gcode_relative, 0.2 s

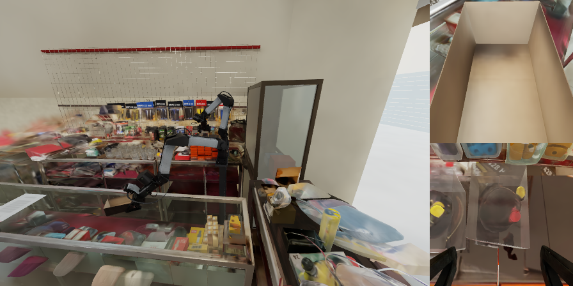R 216 -347 302, 7 -64 -76, -99 -11 0, 85. L 520 476 69, 74 40 -54, 49 -87 4, 97. Camera -60 1127 671, 11 -94 -31, -99 -11 -1

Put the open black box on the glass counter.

T1 G91 G1 X1.6 Y-12.0 Z-16.0 A0.4 B0.0 C0.3 S84.8
T2 G91 G1 X-1.6 Y0.4 Z3.4 A0.0 B0.0 C0.0 S98.0
